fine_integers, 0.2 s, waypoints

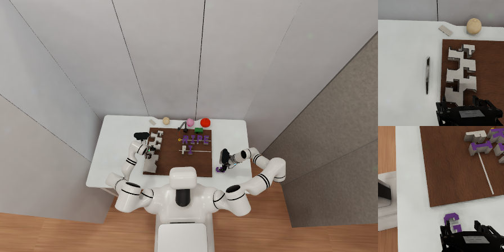R 291 -253 74, 6 31 -95, 98 -18 1, 57. L 386 267 107, 35 2 -94, 7 -100 0, 61. Camera -140 -18 1452, 48 0 -88, 3 -100 1
29052,-25293,7444,-22436,-18710,-3638,5732,38581,26713,10697,-30790,-1070,-5588,6143

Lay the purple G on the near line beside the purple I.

28428,-26749,7317,-22146,-18948,-3456,5828,38561,26699,10694,-30789,-1052,-5580,6200
